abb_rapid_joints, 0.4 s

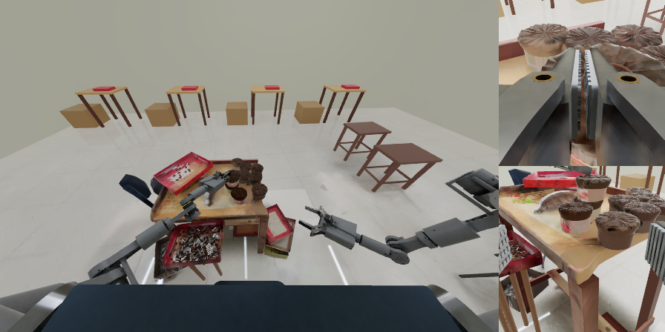R joints -65 46 -8 -92 69 -59 -20, 396 -243 159, 56 81 -14, 82 -57 0, 78. L joints 63 102 -66 -71 24 23 -42, 677 134 141, 84 -43 -33, -45 -89 1, 2. Torso joints 129. Base. Camera 57 2 745, 75 0 -66, 0 -100 0
T_ROB_R: MoveAbsJ [-65.1,45.5,-7.7,-92.0,68.9,-59.2,-20.1], vmax, fine, tool0;
T_ROB_R: g_MoveTo 78.4;
T_ROB_L: MoveAbsJ [62.6,102.4,-66.1,-70.9,24.0,22.5,-42.2], vmax, fine, tool0;
T_ROB_L: g_MoveTo 2.4;
Set_torso [129.0];
Set_base [0.0,0.0,0.0];

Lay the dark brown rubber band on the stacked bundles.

T_ROB_R: g_MoveTo 80.6;
T_ROB_L: MoveAbsJ [62.6,100.1,-63.2,-74.0,23.2,26.1,-45.1], vmax, fine, tool0;
T_ROB_L: g_MoveTo 13.1;
